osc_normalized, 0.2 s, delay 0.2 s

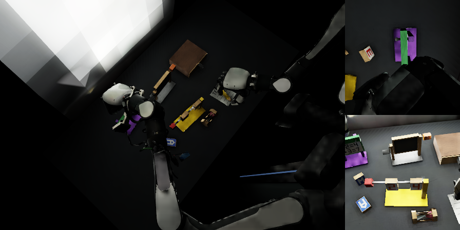R 296 -103 86, -2 71 -70, 100 2 -1, 46, tips -47 -108 67, -48 -37 73, -30 -74 2, -42 -74 -12, -52 -71 -29. L 557 226 174, 1 -3 -100, 99 14 0, 31, tips 11 -97 78, 11 -41 79, 18 -73 14, 36 -72 6, 55 -70 -2. Camera 239 317 1011, 19 -21 -96, -76 -65 0

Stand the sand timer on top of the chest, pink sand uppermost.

[0.000, 0.000, 0.000, 0.000, 0.000, 0.000, -0.11, 0.000, 0.000, 0.000, 0.000, 0.000, 0.000, 0.000, 0.000, 0.000, 0.000, 0.000, 0.000, 0.000, 0.000, 0.000, 0.008, 0.031, 0.008, 0.022, -0.004, 0.003, 0.22, 0.000, 0.000, 0.000, 0.000, 0.000, 0.000, 0.000, 0.000, 0.000, 0.000, 0.000, 0.000, 0.000, 0.000, 0.000]
